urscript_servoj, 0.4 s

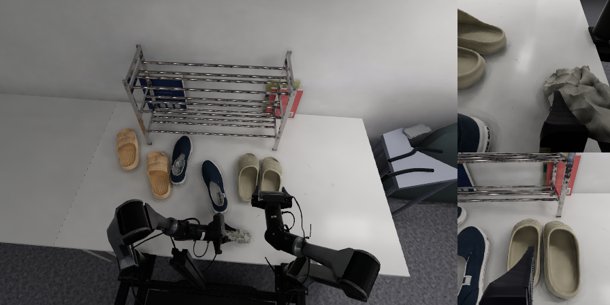R joints 54 67 -18 80 -50 -50, 272 -197 165, 93 2 -37, 3 -100 1, 96. L joints -61 104 -26 25 -44 -8, 121 -66 50, 12 -85 -51, -99 -15 1, 27. Camera -134 -47 1042, 54 2 -84, 6 -100 2
servoj([0.9421, 1.1613, -0.3055, 1.4037, -0.8729, -0.8797]) # right
rq_move(10) # right
servoj([-1.0688, 1.8110, -0.4565, 0.4299, -0.7653, -0.1370]) # left
rq_move(186) # left

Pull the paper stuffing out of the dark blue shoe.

rq_move(7) # right
servoj([-1.0676, 1.8597, -0.4538, 0.3982, -0.8248, -0.0980]) # left
rq_move(199) # left
